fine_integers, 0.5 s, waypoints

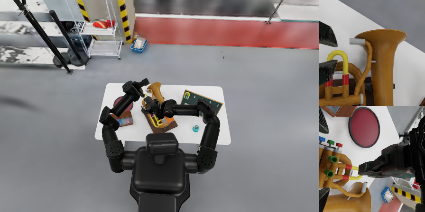R 509 132 200, 62 43 -66, 66 -74 14, 96. L 642 180 152, 33 -24 -91, -86 -48 -19, 28. Camera -147 -10 1415, 47 3 -88, 5 -100 -1
50899,13175,20007,-25019,-10377,-12086,9626,64199,18015,15155,25896,-15911,6537,2767

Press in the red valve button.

52512,14504,16735,-25036,-10409,-12027,9600,64192,18034,15157,25897,-15902,6531,2722
